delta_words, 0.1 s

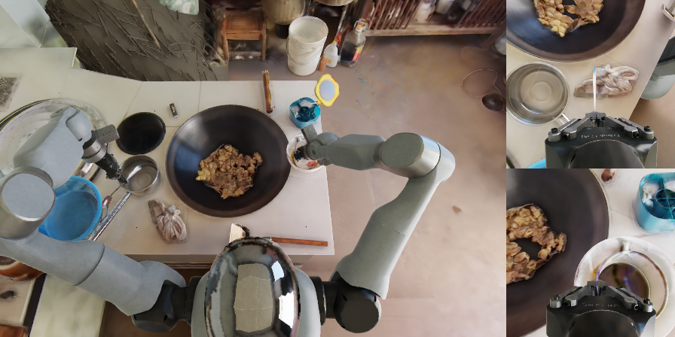R 163 1122 583, -19 91 38, 90 0 43, 4. L -462 951 395, 11 99 -11, 47 -15 -87, 3. Camera 1210, -2 91 42, 100 2 0

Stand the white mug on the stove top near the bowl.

R up 8 near 1 tipaway 0 close 4 L left 30 near 7 cw 1 tipleft 3 close 3
